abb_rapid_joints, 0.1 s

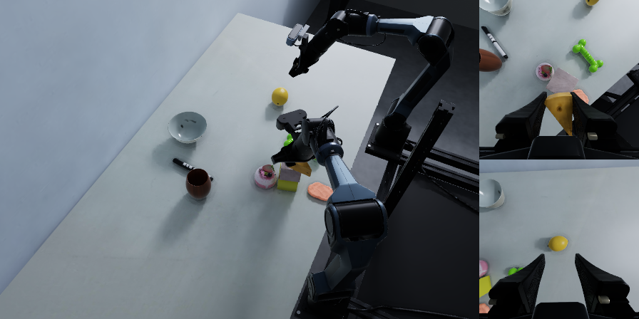R joints -3 83 -60 3 45 -4, 348 -312 175, 47 1 -88, 1 -100 -1, 54. L joints -57 87 -66 4 55 -16, 209 25 169, 26 -24 -93, -66 -75 1, 43. Camera 37 678 1064, 27 -52 -81, -89 -46 0
T_ROB_R: MoveAbsJ [-3.1,82.6,-60.2,3.0,45.5,-4.4], vmax, fine, tool0;
T_ROB_R: g_MoveTo 53.9;
T_ROB_L: MoveAbsJ [-56.7,87.0,-65.7,3.7,54.6,-15.8], vmax, fine, tool0;
T_ROB_L: g_MoveTo 43.0;

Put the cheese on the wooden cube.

T_ROB_R: g_MoveTo 54.4;
T_ROB_L: MoveAbsJ [-58.0,87.5,-67.4,4.4,55.8,-17.3], vmax, fine, tool0;
T_ROB_L: g_MoveTo 35.5;
